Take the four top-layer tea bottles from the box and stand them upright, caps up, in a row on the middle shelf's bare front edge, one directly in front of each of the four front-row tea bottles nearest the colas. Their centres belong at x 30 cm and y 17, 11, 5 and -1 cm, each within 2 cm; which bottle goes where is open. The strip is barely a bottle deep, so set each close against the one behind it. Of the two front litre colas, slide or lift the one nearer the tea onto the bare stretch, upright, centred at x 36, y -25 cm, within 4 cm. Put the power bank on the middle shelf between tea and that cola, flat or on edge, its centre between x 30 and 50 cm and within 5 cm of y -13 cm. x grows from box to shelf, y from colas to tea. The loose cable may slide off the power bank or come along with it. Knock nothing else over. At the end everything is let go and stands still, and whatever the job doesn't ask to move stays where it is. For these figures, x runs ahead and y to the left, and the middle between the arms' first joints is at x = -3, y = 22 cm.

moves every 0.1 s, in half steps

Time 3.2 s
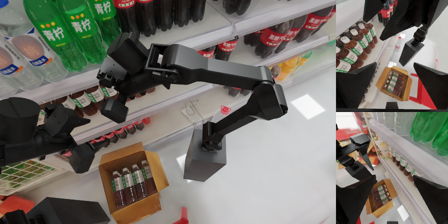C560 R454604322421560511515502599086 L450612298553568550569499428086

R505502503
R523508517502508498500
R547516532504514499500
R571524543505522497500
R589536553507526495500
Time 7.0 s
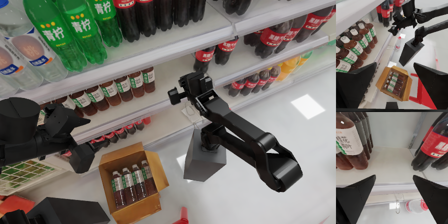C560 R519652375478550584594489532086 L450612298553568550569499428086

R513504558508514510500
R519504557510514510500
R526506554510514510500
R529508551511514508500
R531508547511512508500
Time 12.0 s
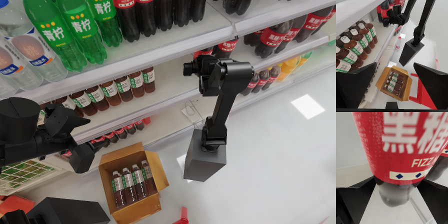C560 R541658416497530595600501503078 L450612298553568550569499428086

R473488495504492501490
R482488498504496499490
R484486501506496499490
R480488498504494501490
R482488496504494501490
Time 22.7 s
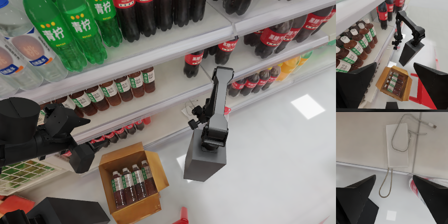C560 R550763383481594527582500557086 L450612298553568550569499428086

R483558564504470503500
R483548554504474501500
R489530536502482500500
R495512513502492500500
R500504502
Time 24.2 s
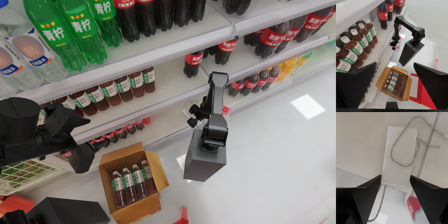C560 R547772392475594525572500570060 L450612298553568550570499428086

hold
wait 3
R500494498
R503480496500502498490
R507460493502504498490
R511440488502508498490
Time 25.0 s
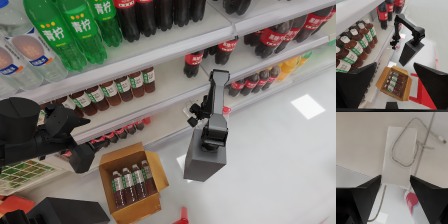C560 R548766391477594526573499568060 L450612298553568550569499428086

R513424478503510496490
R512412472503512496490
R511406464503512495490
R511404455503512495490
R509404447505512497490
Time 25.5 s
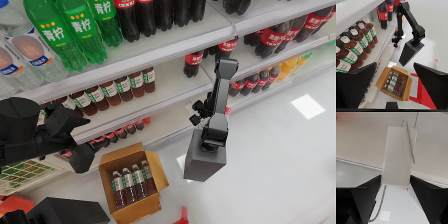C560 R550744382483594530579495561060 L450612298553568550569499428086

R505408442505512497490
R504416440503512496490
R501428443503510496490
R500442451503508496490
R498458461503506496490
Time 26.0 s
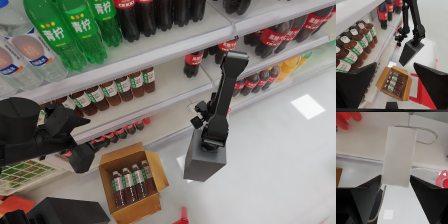C560 R551726368488593534584491553060 L450612298553568550570499428086

R498474477
R500490492
hold
hold
hold
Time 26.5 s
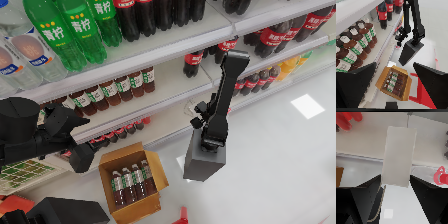C560 R551724366489593534585490552060 L450612298553568550569499428086

hold
R502498502500502500490
R505492505500506500490
R511486508498512502490
R515478509497518504490
R516472509495524503490
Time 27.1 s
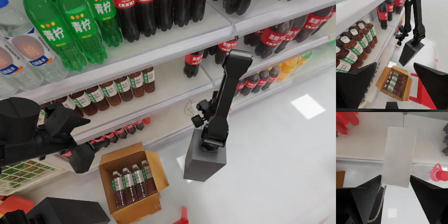C560 R553720368491594534589492545060 L450612298553568550570499428086

R520464510495528503490
R525456509495534503490
R527450505497538505490
R526446503497540505490
R527440499495542505490
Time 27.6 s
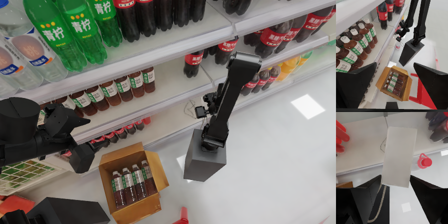C560 R559709369498595532599497515060 L450612298553568550570499428086

R526436491495544505490
R525434485495546505490
R523432478497546505490
R520432473499546504490
R515434466499546504490
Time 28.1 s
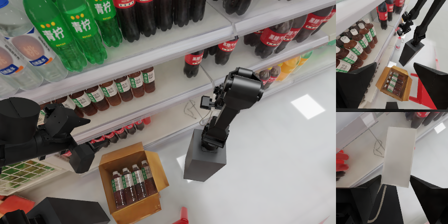C560 R564692364506596528597501476060 L450612298553568550570499428086

R512436460497546504490
R509442455497544504490
R507446453499542504490
R503452454502538502490
R501458455502536502490
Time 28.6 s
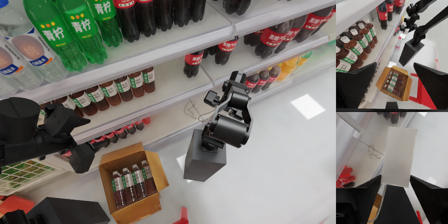C560 R566678354513596524582504443060 L450612298553568550570499428086

R498466459500532502490
R498472461500528500490
R498478467500522500490
R496484477500516500490
R499492485500510500490
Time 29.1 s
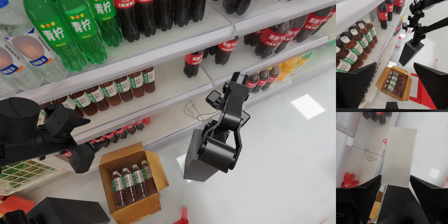C560 R565673346517596521570504428060 L450612298553568550570499428086

R501496496
hold
hold
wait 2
R497498504500496500490
R487496514500484498490
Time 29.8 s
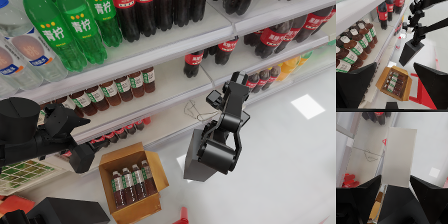C560 R565672346517596522570504429060 L450612298553568550570499428086

R470494527501466496490
R456492536501452496490
R443490542501440496490
R428490543501434494490
R417488538502428492490
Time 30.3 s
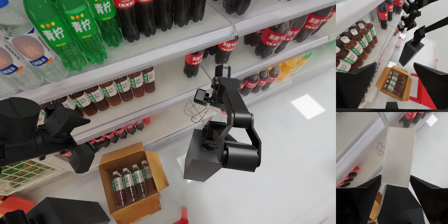C560 R551670355508595529595501469060 L450612298553568550570499428086

R410488533502428492490
R410488523503430495490
R414490513503438495490
R425492505503446495490
R440494502503458496490
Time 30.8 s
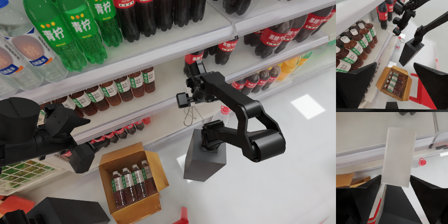C560 R531668359496595532597496523060 L450612298553568550570499428086

R465498499500476498490
R486500499500490500490
hold
hold
hold
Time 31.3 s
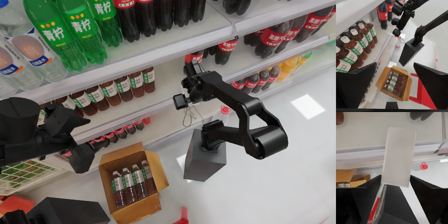C560 R528667359495595532595495530060 L450612298553568550570499428086

hold
R492498511
R473496535502494502490
R448496567505488507490
R429502588506486509490
R424512593506486509490
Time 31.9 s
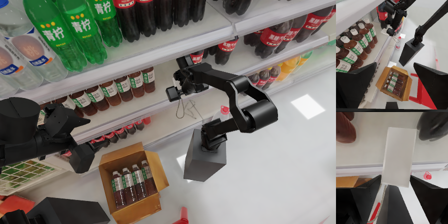C560 R517668373488593534593498537060 L450612298553568550570499428086

R433518580507488507490
R453516552503490505490
R480508520
R495502503
hold
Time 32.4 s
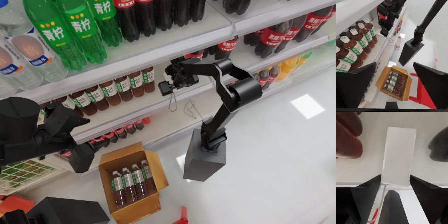C560 R510670382484592535591500542060 L450612298553568550570499428086

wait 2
R500508500
R500520500
R500524500
R500514498
hold
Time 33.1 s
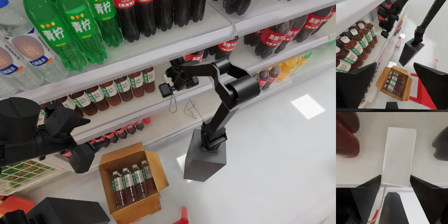C560 R510674382484592535591500542060 L450612298553568550570499428086

hold
hold
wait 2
R500500500500500500514 L500500500500500500460
R500500500500500500514 L500500500500500500460
R500500500500500500514 L500500500500500500471
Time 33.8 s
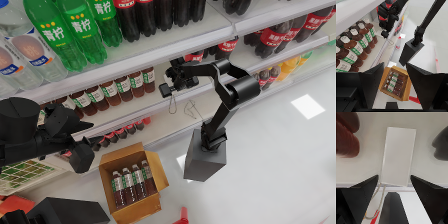C560 R510674382484592535591500542074 L450612298553568550570499428042

L500500500500500500492
L500500500500500500508
hold
hold
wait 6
R507498495
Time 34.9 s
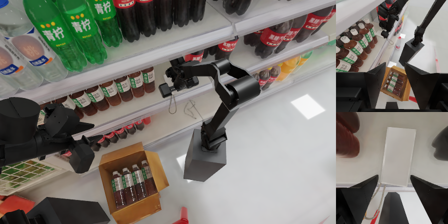C560 R510673382484592535591500542074 L450612298553568550570499428042

R526488483502504500500
R550482465500508500500
R567478450500512500500
R573482441500512500500
R568488436502512500500
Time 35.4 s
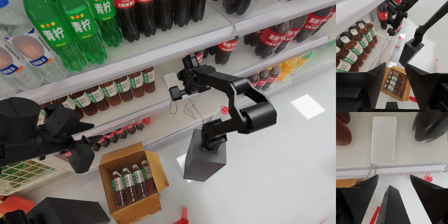C560 R524669371486592538594500534074 L450612298553568550570499428042

R557496438502512500500
R545502450502510500500
R527504469
R511502488
hold
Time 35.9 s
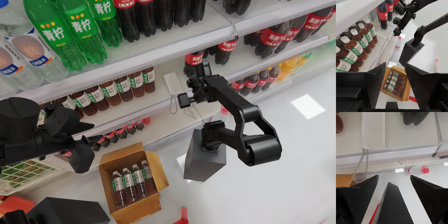C560 R531669363488591539596500529074 L450612298553568550570499428042

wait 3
L502504502
L507514505503504505500
L512524513506510511500
L519540518507514518500
L524552523510518522500
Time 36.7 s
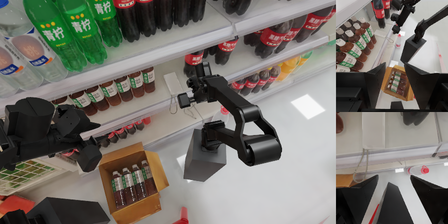C560 R531669363488591539596500529074 L453618301551571549564507423042

L527566526511522527500
L531578527513526529500
L532590525514530533500
L530602524515532538500
L526610522515536538500
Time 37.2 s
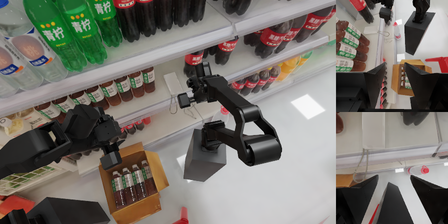C560 R531669363488591539596500529074 L460640307542579545537530412042

L523620517515540540500
L518628512514544542500
L511630504516546544500
L505632497514548544500
L498632491512550543500
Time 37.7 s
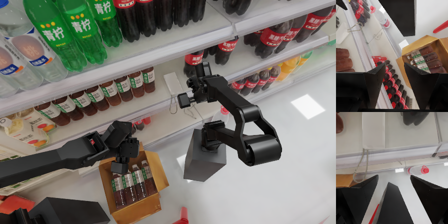C560 R531669363488591539596500529074 L463672308530587540486545412042

L489632485510550543500
L482628478510550541500
L475622475508550540500
L469614471507550538500
L465606469505548536500
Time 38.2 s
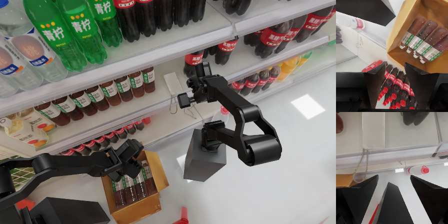C560 R531669363488591539596500529074 L457702302517592535436537432042

L464596468504546533500
L462586468502542531500
L460574467500540529500
L463562470501536525500
L467550473500530520500
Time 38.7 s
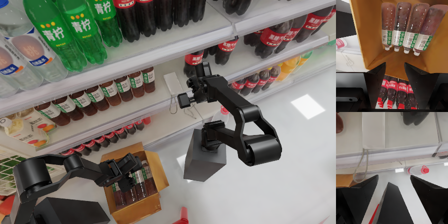C560 R531669363488591539596500529074 L448721294507595532410519460042

L474538478501524516500
L479528484500516512500
L485518491501510506500
L495508497
hold
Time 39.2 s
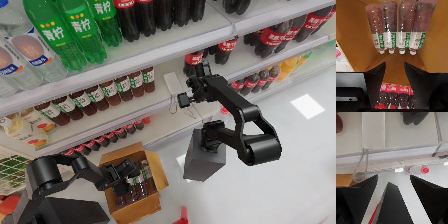C560 R531669363488591539596500529074 L444726291504595531406514470042

hold
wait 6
L501506504
L507526516
L514554531500500502500
L518578542
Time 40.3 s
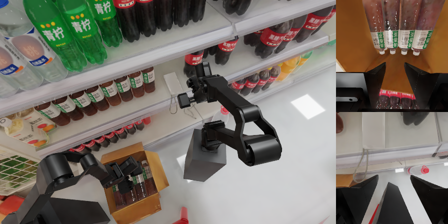C560 R531669363488591539596500529074 L446733296503595531405513470042

L513596545499500504500
L508604542
L501598535502500502500
L495580525
L495552513
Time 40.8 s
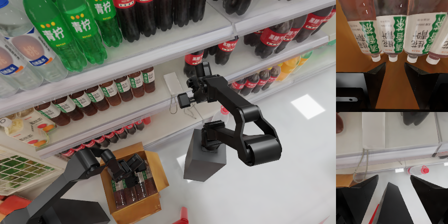C560 R531669363488591539596500529074 L446756304501595531405511470042

L497522505
L500506500
hold
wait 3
L504520509
L512562521
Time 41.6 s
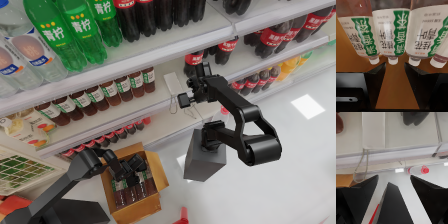C560 R531669363488591539596500529074 L447761305501595532405511470042

L515572525
L507540514
L501510504
hold
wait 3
L500500500500500498495
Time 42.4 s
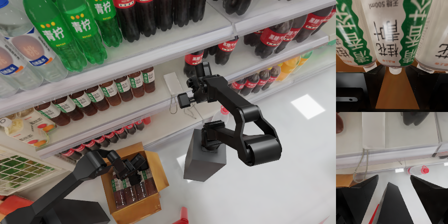C560 R531669363488591539596500529074 L448768308501595532405511470041

L500500500500500498495
L500500500500500500490
L500500500500500500490
L502500500500500500490
L500500500500500500490
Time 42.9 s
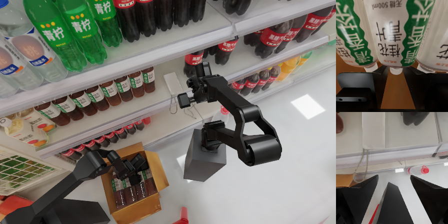C560 R531669363488591539596500529074 L448768307502595532405512470028

L498500500500500500490
L498500500500500500490
L498500500500500500490
L500500500500500500495
L498502498500500500495
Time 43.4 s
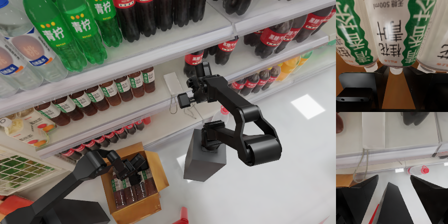C560 R531669363488591539596500529074 L448768308502595532405512470026

L500500500500500500495
L498500500500500500505
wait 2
L500486500500498502500
L496448499499496504500
L489406494501492506500
L478382489502488509500
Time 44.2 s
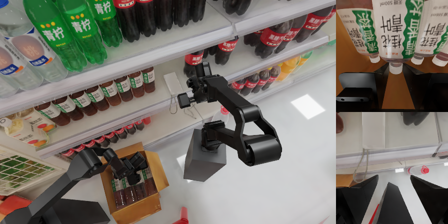C560 R531669363488591539596500529074 L446756306498595531406509467026

L473390484502488509500
L478426487501492506500
L491468496
L496492501
hold
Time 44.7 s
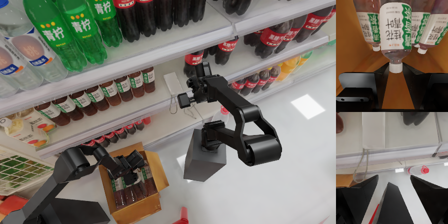C560 R531669363488591539596500529074 L444743305494595532407506463026

hold
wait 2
L502492500502502500500
L514472503502508500500
L526448501500514502500
L535422499499520504500
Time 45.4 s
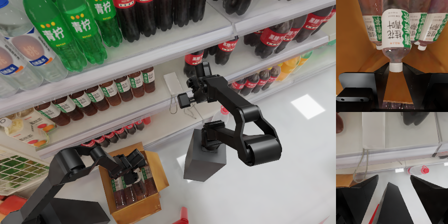C560 R531669363488591539596500529074 L447736305494594533405505469026

L540400494499526504500
L539384487499530504500
L537372479501532504500
L532366472502534502500
L524366464502534502500
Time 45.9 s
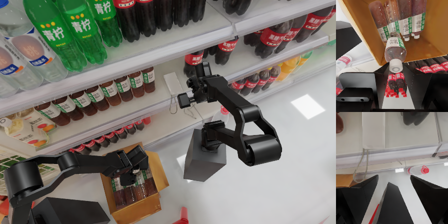C560 R531669363488591539596500529074 L454706300499594533400500495026

L514374460502534502500
L503386456499532504500
L496400458502528502500
L493418464502524502500
L493440472502518500500
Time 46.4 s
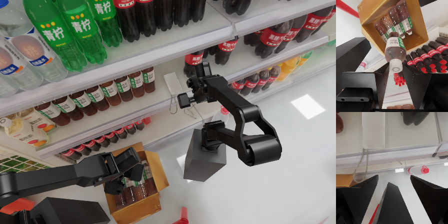C560 R531669363488591539596500529074 L454682290503595532402497520026

L497462483500510500500
L501484494
L506492501
L505494503
L508496502
L506496501
L506496501
L504496501
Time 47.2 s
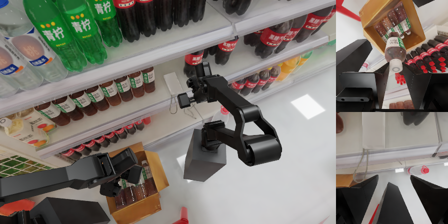C560 R531669363488591539596500529074 L454678289504595532403496523026

hold
hold
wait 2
L505498505502502498500
L517492518505504493500
L533484537513506488500
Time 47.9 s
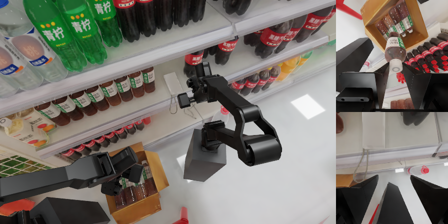C560 R531669363488591539596500529074 L456677291508594534403499525026

L547472558520508482500
L558462575527510479500
L564448590535512476500
L564432600542512476500
L560418606545512476500
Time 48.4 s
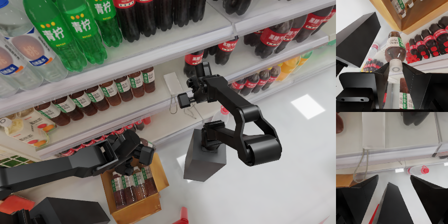C560 R531669363488591539596500529074 L471666312530577556407510536026

L552404608549508477500
L540394606551506478500
L528388604553504480500
L517384597554500484500
L505386585552496486500
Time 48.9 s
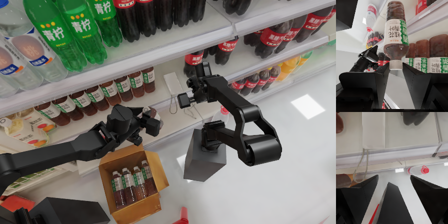C560 R531669363488591539596500529074 L480641338543541581410507544026

L496392573547494489500
L490402559541494490500
L487418544534494493500
L488440530525494495500
L493464517517496497500
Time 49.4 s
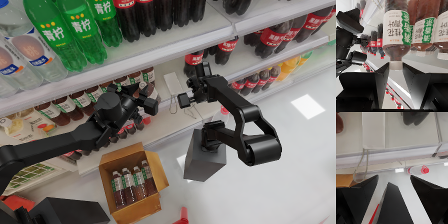C560 R531669363488591539596500529074 L478621351541512590409500541026

L499482506506498499500
L500496502
hold
hold
hold
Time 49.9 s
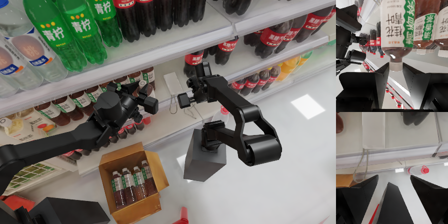C560 R531669363488591539596500529074 L478620351540511591409499541026

L500496500
L500496500
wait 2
L504498513
L512500541502496498500
L522504574505494497500
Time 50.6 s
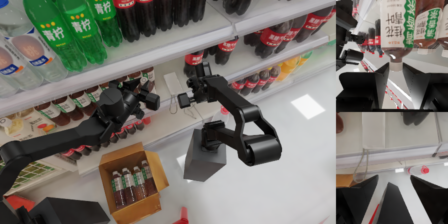C560 R531669363488591539596500529074 L480620356539510592408500539026

L521510590505490497500
L516514585503490496500
L511512557503494496500
L505506525
L501500506
